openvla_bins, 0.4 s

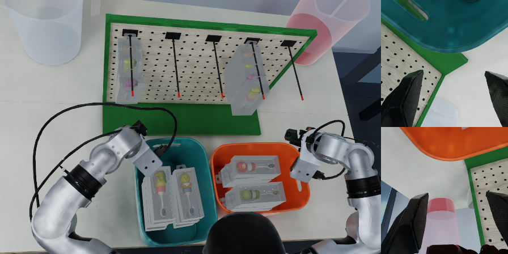R 266 29 909, -8 -7 99, -94 -34 -10, 60. L -141 34 871, -11 4 99, -74 66 -11, 63. Camera 978, 23 -40 -89

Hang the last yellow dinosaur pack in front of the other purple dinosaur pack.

128 128 127 127 129 129 187 164 158 103 84 129 216 187
